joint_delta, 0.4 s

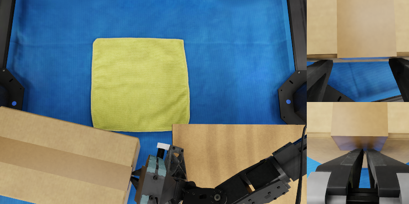R joints 34 16 6 -54 45 77, -199 32 24, 18 74 -65, 98 -22 3, 2. L joints -87 -50 56 37 76 -81, -131 340 33, -13 -60 -79, -98 22 -1, 67. Camera -179 -4 625, 23 0 -97, 1 -100 0

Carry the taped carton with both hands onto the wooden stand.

R481446441567536371499 L519563343510572531500
